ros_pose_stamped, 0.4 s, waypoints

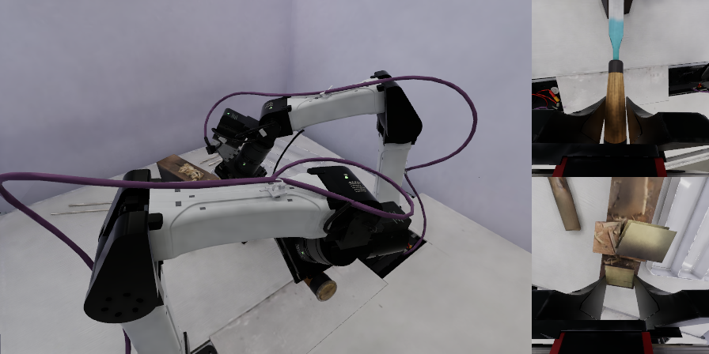R 263 -23 136, 45 19 -87, 41 -91 1, 48. L -10 21 181, 65 -17 -74, -12 -98 12, 33. Camera -251 274 633, 65 -47 -60, -59 -81 0
right_pose: {position: {x: 0.2631, y: -0.0227, z: 0.1361}, orientation: {x: -0.946, y: -0.204, z: -0.248, w: 0.048}}
right_gripper: {position: 0.0478}
left_pose: {position: {x: -0.0101, y: 0.0210, z: 0.1813}, orientation: {x: 0.933, y: -0.036, z: 0.350, w: 0.080}}
left_gripper: {position: 0.0326}

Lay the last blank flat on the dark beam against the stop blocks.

right_pose: {position: {x: 0.2713, y: -0.0155, z: 0.1342}, orientation: {x: -0.940, y: -0.211, z: -0.259, w: 0.061}}
right_gripper: {position: 0.0362}
left_pose: {position: {x: -0.0103, y: 0.0210, z: 0.1814}, orientation: {x: 0.933, y: -0.036, z: 0.349, w: 0.080}}
left_gripper: {position: 0.0218}
